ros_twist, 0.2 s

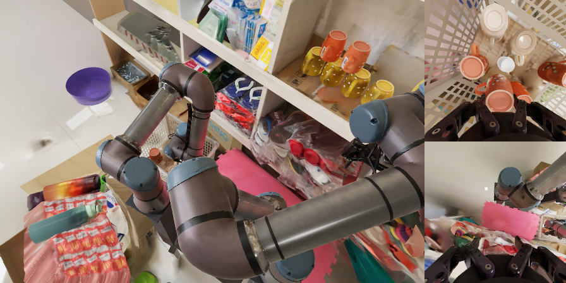R 253 -344 1077, 0 0 -100, -1 100 0, 88. L 454 416 356, 22 12 -97, -35 94 4, 66. Camera -248 -144 1723, 49 28 -82, 49 -87 0

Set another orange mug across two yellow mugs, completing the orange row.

right_twist: {linear: {x: 0.000, y: 0.000, z: 0.000}, angular: {x: 0.00, y: 0.00, z: 0.00}}
right_gripper: {position: 0.088}
left_twist: {linear: {x: -0.022, y: -0.021, z: 0.182}, angular: {x: 0.11, y: 0.13, z: 0.01}}
left_gripper: {position: 0.025}
